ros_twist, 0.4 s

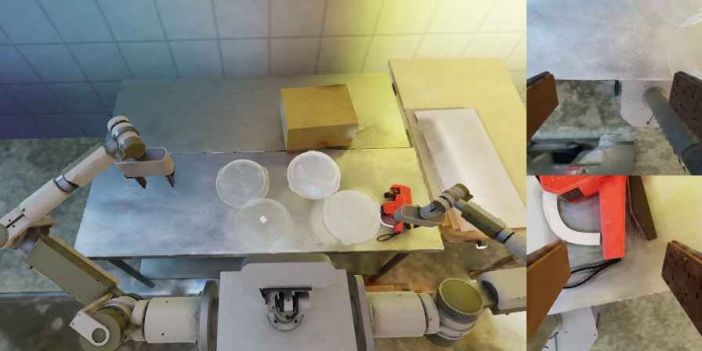R 384 -524 100, 20 -4 -98, -23 -97 -1, 64. L 422 379 408, 3 -1 -100, 2 -100 1, 84. Camera -94 34 1317, 51 0 -86, -2 -100 -2

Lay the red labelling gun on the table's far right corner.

right_twist: {linear: {x: 0.005, y: 0.001, z: -0.044}, angular: {x: -0.02, y: 0.00, z: 0.04}}
right_gripper: {position: 0.038}
left_twist: {linear: {x: 0.000, y: 0.000, z: 0.000}, angular: {x: 0.00, y: 0.00, z: 0.00}}
left_gripper: {position: 0.084}
